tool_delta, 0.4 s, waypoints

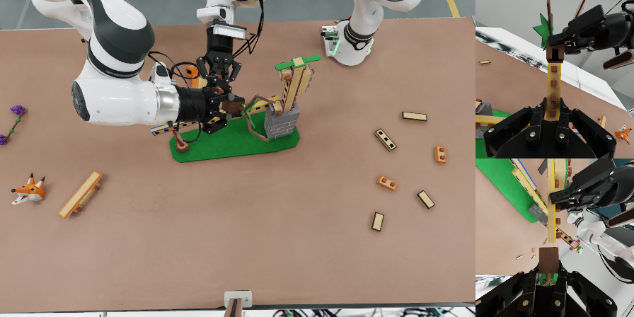R -12 621 367, 78 56 29, 15 -62 77, 36. L -71 707 467, -5 43 -90, -90 -40 -14, 31. Camera 1046, -2 94 34, 100 2 0

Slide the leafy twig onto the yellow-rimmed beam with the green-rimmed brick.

R502502500500499498464 L500500500500500500469
